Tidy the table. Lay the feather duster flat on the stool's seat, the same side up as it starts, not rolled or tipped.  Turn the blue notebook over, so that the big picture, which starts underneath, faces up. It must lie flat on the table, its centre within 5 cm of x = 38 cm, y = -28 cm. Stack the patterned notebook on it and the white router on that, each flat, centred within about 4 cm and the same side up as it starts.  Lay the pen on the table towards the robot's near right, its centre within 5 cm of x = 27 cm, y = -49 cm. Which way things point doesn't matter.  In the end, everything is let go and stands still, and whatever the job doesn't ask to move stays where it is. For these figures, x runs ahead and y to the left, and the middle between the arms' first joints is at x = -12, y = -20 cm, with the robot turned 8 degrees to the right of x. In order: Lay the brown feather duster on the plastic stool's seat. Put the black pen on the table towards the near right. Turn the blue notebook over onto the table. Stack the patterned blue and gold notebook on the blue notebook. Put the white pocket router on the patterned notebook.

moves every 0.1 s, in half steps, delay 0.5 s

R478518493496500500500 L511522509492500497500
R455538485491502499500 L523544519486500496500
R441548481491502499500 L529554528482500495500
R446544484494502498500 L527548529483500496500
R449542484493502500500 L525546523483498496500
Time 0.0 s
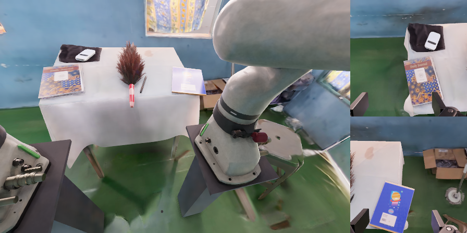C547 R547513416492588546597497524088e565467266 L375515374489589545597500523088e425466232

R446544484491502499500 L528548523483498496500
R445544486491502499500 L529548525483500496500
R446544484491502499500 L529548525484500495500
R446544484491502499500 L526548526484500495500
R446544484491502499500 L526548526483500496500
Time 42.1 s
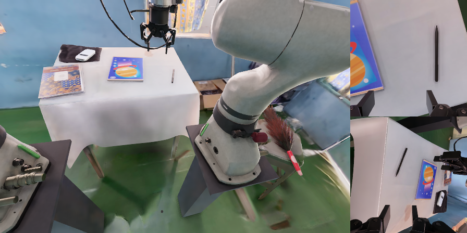C547 R557551463432567470438426473035e570460378 L489580417499600500599501489075e425456337

L436500485501522498500
L438500486500520500500
L438500486500520500500
L436502485500522500500
L438502486501520498500
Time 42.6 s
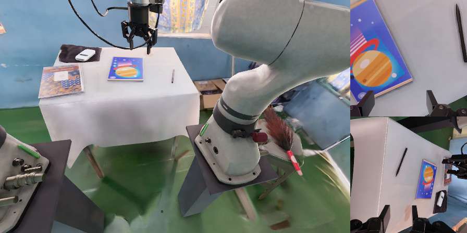C547 R557551463432567470438426473035e570460378 L471580414499600500595501469075e418450330

L437500488501520498500
L435500487501522498500
L437500488500522500500
L435502487501522498500
L435502487500522500500
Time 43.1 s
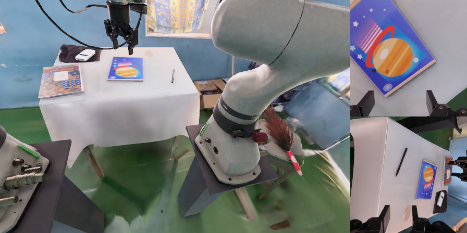C547 R557551463432567470438426473035e570460378 L454581411499600500587501451075e414446323

L435502487501520498500
L437500488500520500500
L437500488501522498500
L437500488500520500500
L437500488501520498500
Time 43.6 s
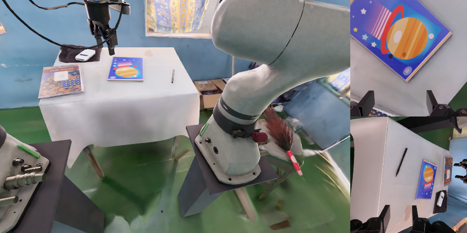C547 R557551463432567470438426473035e570460378 L437581407500600500576500435075e412444317

L439500487500522500500
L440500490501520498500
L463500495503512499500
L474500496503510499500
L475500494500510500500
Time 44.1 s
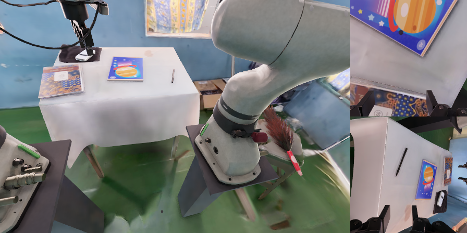C547 R557551463432567470438426473035e570460378 L420582404500600499562500421075e410442312

L465500495500508500500
L473500497500508500500
L483500496500506500500
L485498498500506500500
L484498499
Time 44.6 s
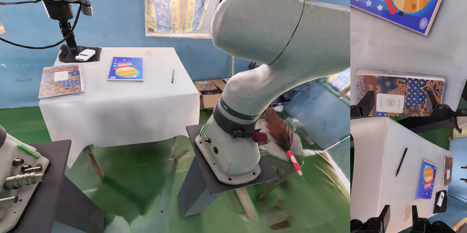C547 R557551463432567470438426473035e570460378 L409582401500600500550500413075e408442310

L485500498500504500500
L488500497500506500500
L488500497
L493498500
hold
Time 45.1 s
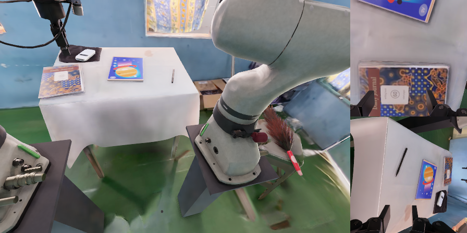C547 R557551463432567470438426473035e570460378 L403582400500600500544500410075e408441309

hold
hold
L518522509502500501481
L535546515502500501481
L543560518500500500484
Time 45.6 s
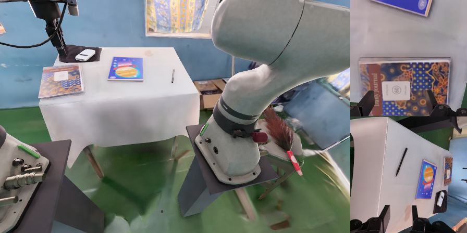C547 R557551463432567470438426473035e570460378 L401582400500600499542499409075e407441309

L536560521500500500495
L529554521
L534554517
L521562511
L505566508
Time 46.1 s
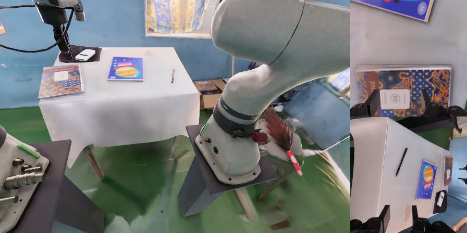C547 R557551463432567470438426473035e570460378 L405588401500600500542500409058e406443314

L498566506
L498548506
L497526505
L491512499
L489512498
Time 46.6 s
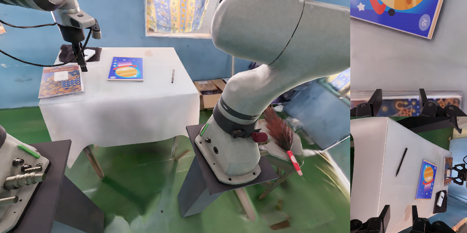C547 R557551463432567470438426473035e570460378 L413602404500600500542500409055e404449328

L489508495
L488504497
L484502495
L481500493
L479500492
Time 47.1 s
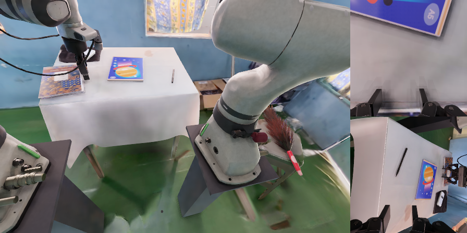C547 R557551463432567470438426473035e570460378 L412611404500600500542500409055e402453336

L479502489
L482502491
L485502493
L492494497
L497490498
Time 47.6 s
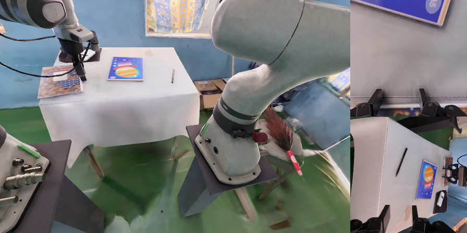C547 R557551463432567470438426473035e570460378 L408612403500600500542500409055e401454336

L493462496498496496500
L491436492496492491500
L477448488494484484500
L474480481491476477500
L474506486491472473500
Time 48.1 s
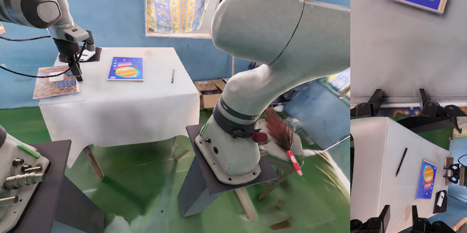C547 R557551463432567470438426473035e570460378 L405611402500600500542500409056e400452334

L473500490493472474500
L476492489492474476500
L477494488490474475500
L471496489490474475500
L470496491492474476500
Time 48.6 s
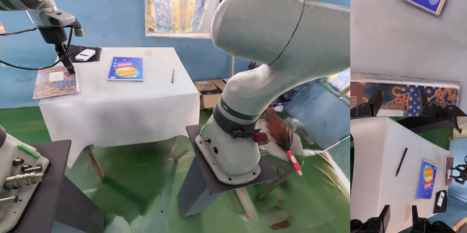C547 R557551463432567470438426473035e570460378 L400602399512599496554490417056e397448326

L473496490492474476500
L473494487492474476500
L470496488493472474500
L469496490492472476500
L471496489492474476500
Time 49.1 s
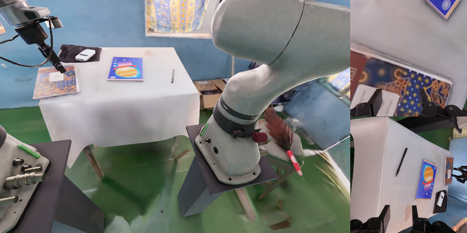C547 R557551463432567470438426473035e570460378 L393601395535594494570470435056e390449325

L472496492492474476500
L470496491492472476500
L469496490490472475500
L469494490490474475500
L469494490492474476500
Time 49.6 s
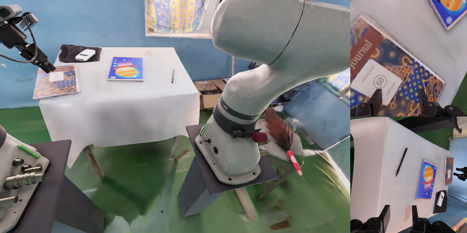C547 R557551463432567470438426473035e570460378 L385600391555583499575450457056e381451324

L467496488492472476500
L470496488492472476500
L469496490492474476500
L469496490492474476500
L470496491491476477500
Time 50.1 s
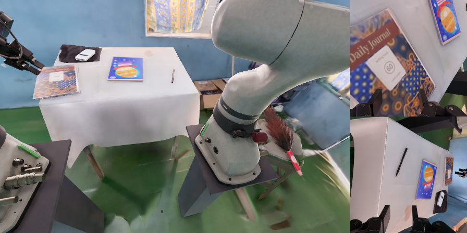C547 R557551463432567470438426473035e570460378 L377598388571570509570431480056e371455323

L475496491493478481500
L480498494495484485500
L490498496498492492500
L490500496497494493500
L489500498495490492500
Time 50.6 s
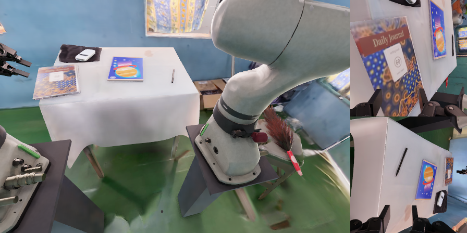C547 R557551463432567470438426473035e570460378 L369597385580554524556417502056e362460321

L486498496495488490500
L485500493496488488500
L486500496496490491500
L492500497499494494500
hold
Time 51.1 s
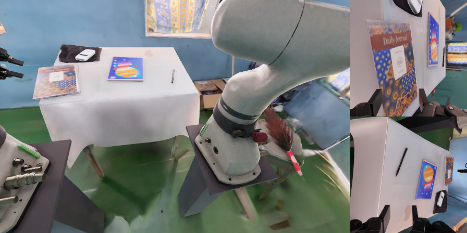C547 R557551463432567470438426473035e570460378 L366596384582547532546412512056e358463319

hold
hold
hold
L516526508
L531550515
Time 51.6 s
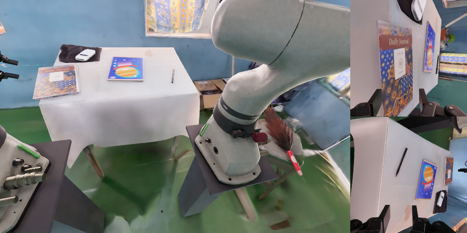C547 R557551463432567470438426473035e570460378 L363596382582543538539409517056e355464317

L526546514
L525540513
L526536514
L529536511
L518526509
L502508504
L503506502
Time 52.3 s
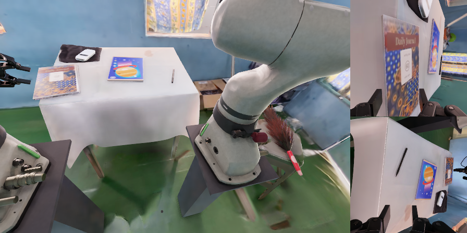C547 R557551463432567470438426473035e570460378 L368603385583542537538409518056e353469321

L508510503
L503506502500498500460
L500502500500498500460
L500502500500500500460
L500502500500500500460
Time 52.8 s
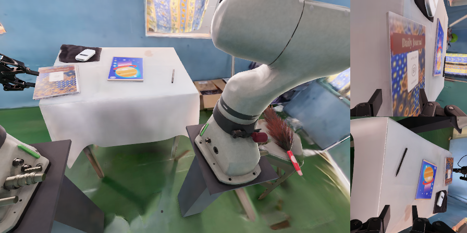C547 R557551463432567470438426473035e570460378 L372609387582542537539409518056e351472324

L500502500500500500467
L501500498500500500478
L500490500500500500486
L502480501500500500486
L503472499500500500486
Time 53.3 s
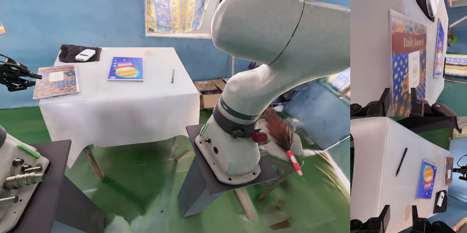C547 R557551463432567470438426473035e570460378 L373610387582542538538409518027e351472324

L503470499
L508452503
L513434506
L526422512
L534428514499500502490
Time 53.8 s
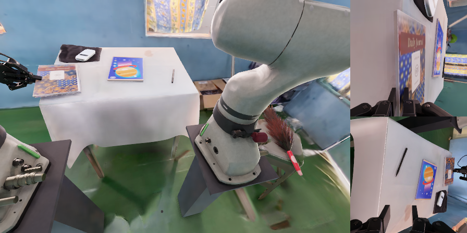C547 R557551463432567470438426473035e570460378 L373608387582542538538409518013e352471323

L544434521500500500491
L547434527500500500491
L530458517
L510486504
L495502497
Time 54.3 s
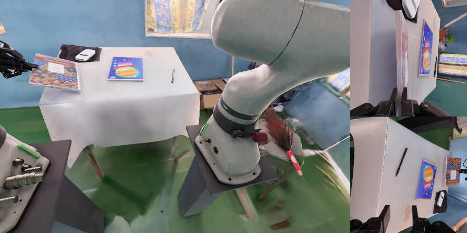C547 R557551463432567470438426473035e570460378 L376594389582542538539409518009e361461320

hold
L502496501
L502496501
hold
hold
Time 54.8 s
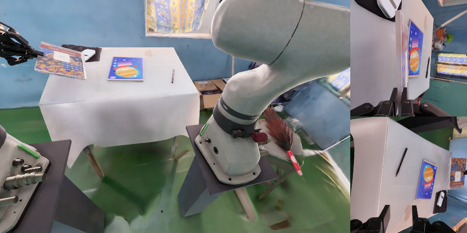C547 R557551463432567470438426473035e570460378 L383584393582543537539410518009e370454318

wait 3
L525502516500502500491
L551504532500506500491
L558506539500508500491
L552510541500506500491
L546508539500506500491
L547508537
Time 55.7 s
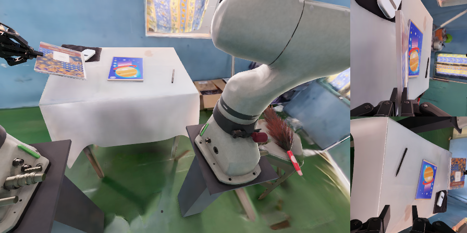C547 R557551463432567470438426473035e570460378 L384584393582543537539409518009e370454318

L554508542499506502491
L555506540500506500491
L548508536501506498491
L549508538500506500491
L551508539500506500491
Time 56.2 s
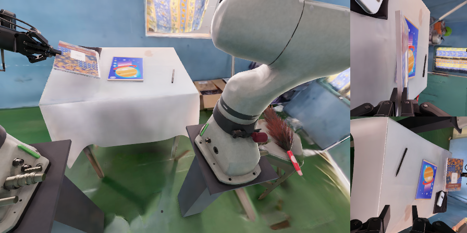C547 R557551463432567470438426473035e570460378 L398585402585542531540409515009e371456323

L551506539500506500491
L552508541500506500491
L552508541500508500491
L549508538500506500491
L554510539499506502491
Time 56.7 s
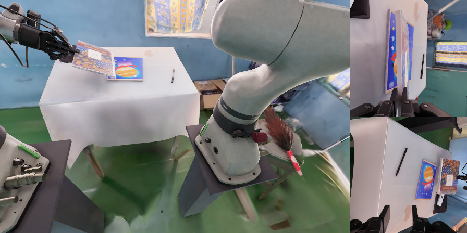C547 R557551463432567470438426473035e570460378 L411586411587542526540409512009e373458330

L552508538500506500491
L551504539500506500491
L552512538500506500491
L552516538500506500491
L535512527
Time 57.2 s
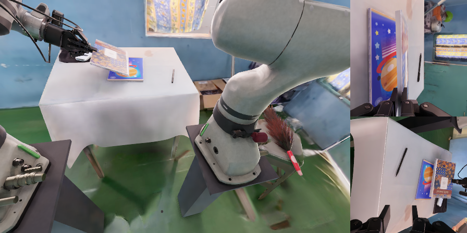C547 R557551463432567470438426473035e570460378 L425587420588542520541409510009e375462337

L519520515
L506524502
L506526502500500500514
L507522504502500501511
L498522506500500512526
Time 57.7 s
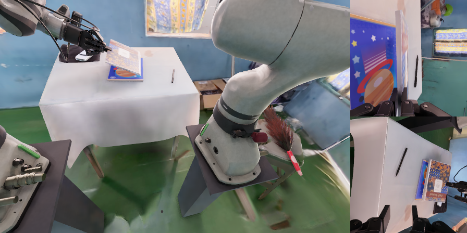C547 R557551463432567470438426473035e570460378 L438589429590542515541409507009e377467344

L496532502497500524518
L498536499495500530514
L501532498496500528506
L495534497494500527500
L492536497494500527500
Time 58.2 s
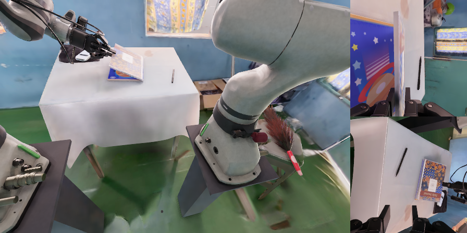C547 R557551463432567470438426473035e570460378 L440594430589543514542410507019e378471347

L494524498496500517500
L494516498498500506500
L479508496
L472506496
L470502495
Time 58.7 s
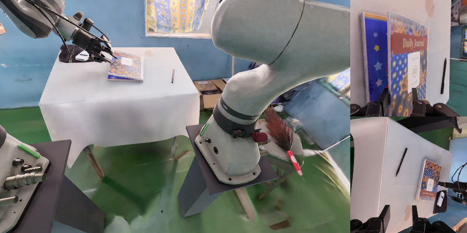C547 R557551463432567470438426473035e570460378 L439602430577563512562422510035e384468348

L470504495
L462476492
L455448493
L452426490
L455432488
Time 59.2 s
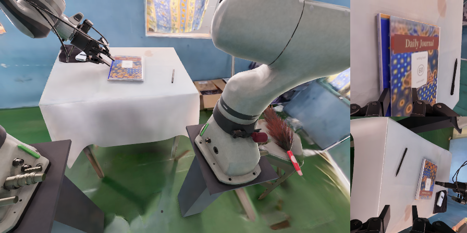C547 R557551463432567470438426473035e570460378 L435604429574567511566426511035e386467348

L460440489
L457438489
L474462493
L493492496
L507514500
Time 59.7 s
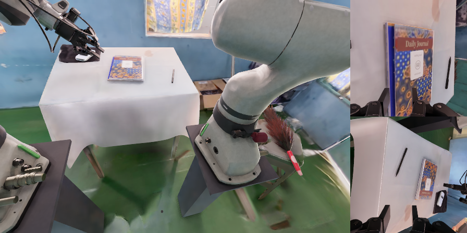C547 R557551463432567470438426473035e570460378 L425594428574567511566425511035e385462342

L502510504
L498502503
hold
hold
hold
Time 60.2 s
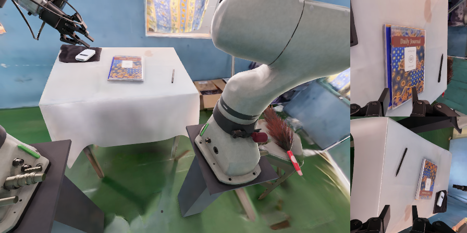C547 R557551463432567470438426473035e570460378 L418582426574567511566426511035e386455334

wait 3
L487502513500504514540
L473502528502510527540
L467496536499512535540
L468496532497510534540
L463500529497510534531
L466500531497512534521
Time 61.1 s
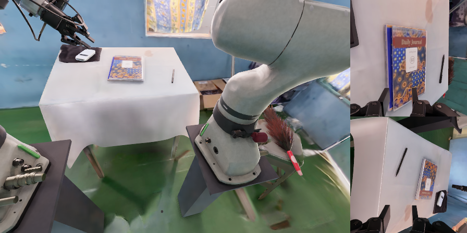C547 R557551463432567470438426473035e570460378 L417583427572568511567427510036e387456335

L465498532497510534512
L464502534497510534500
L462502533500510533500
L464500534500510533500
L466500531498510532500
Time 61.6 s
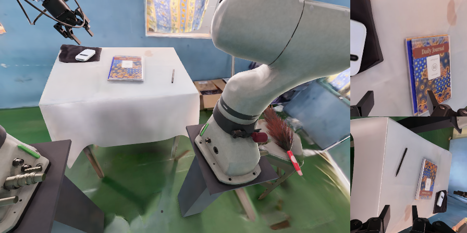C547 R557551463432567470438426473035e570460378 L410583434553584506584447503076e391456336

L472500525497508527500
L475500520498506522500
L482498510500502512500
L486498508498502511500
L486498508498502511500
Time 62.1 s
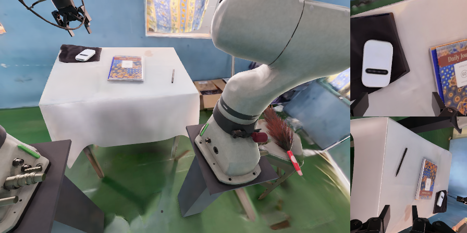C547 R557551463432567470438426473035e570460378 L401583444524597502597476493088e396458341

L485498512499502513500
L488498511500504512500
L485500509500504512500
L484500511500502512500
L488498507499500509500
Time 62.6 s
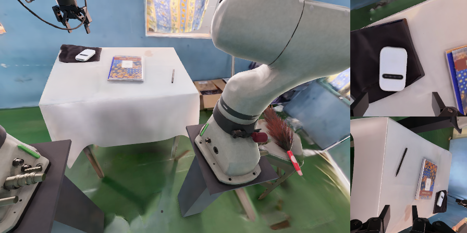C547 R557551463432567470438426473035e570460378 L397583448510600500599490488088e399459343

L493498503
L497498498
L496498500
hold
hold
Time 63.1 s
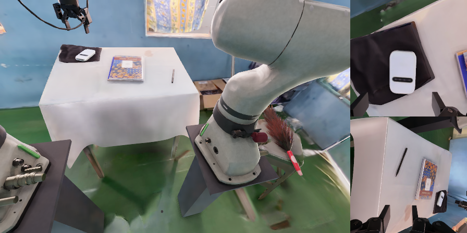C547 R557551463432567470438426473035e570460378 L394583450501600500599499485088e400461345

hold
hold
hold
hold
hold
hold
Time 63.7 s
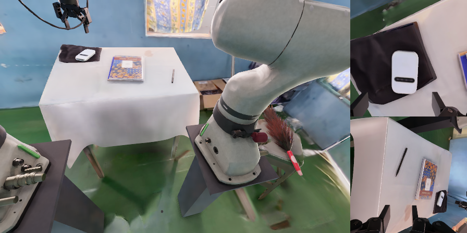C547 R557551463432567470438426473035e570460378 L394583451499600500599501486088e401461346

L500530500500504500500
L500560500500508500500
L501560503501506498500
L502556504501504498500
L501550503501506498500
L501548503
L500558504
L499556502
L501548503
L500534504
